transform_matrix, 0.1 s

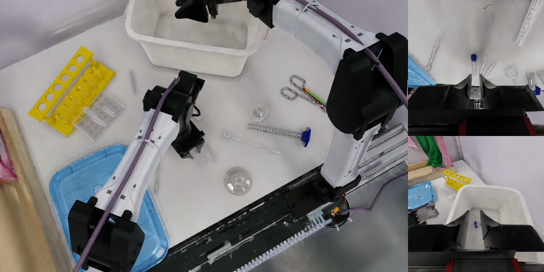R 540 -171 215, 48 86 -19, 87 -49 -2, 27. L 256 -45 41, -10 0 -99, 18 -98 -1, 23. Camera 141 -27 741, 19 -9 -98, -47 -88 -1
right matrix: 0.109 0.869 0.483 0.540 0.151 -0.494 0.856 -0.171 0.982 -0.020 -0.185 0.215; gripper: 0.027
left matrix: 0.978 0.180 -0.103 0.256 0.180 -0.984 -0.004 -0.045 -0.102 -0.014 -0.995 0.041; gripper: 0.023

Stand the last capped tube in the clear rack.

right matrix: 0.107 0.869 0.483 0.540 0.152 -0.494 0.856 -0.171 0.983 -0.019 -0.185 0.215; gripper: 0.028
left matrix: 0.979 0.181 -0.097 0.257 0.181 -0.983 -0.005 -0.043 -0.097 -0.013 -0.995 0.041
